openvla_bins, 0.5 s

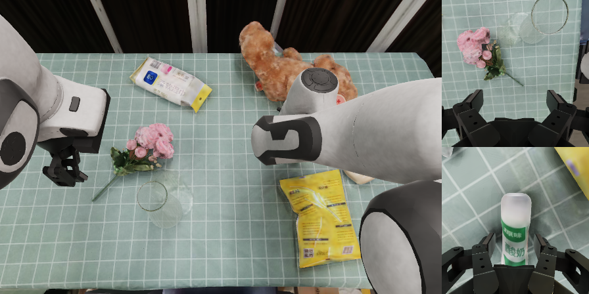R 181 -6 855, -2 37 93, -50 80 -33, 52. L -249 12 543, -3 38 93, -5 92 -38, 85. Camera 814, 2 -37 -93

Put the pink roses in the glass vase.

128 118 102 128 128 128 255 128 128 128 128 128 128 255
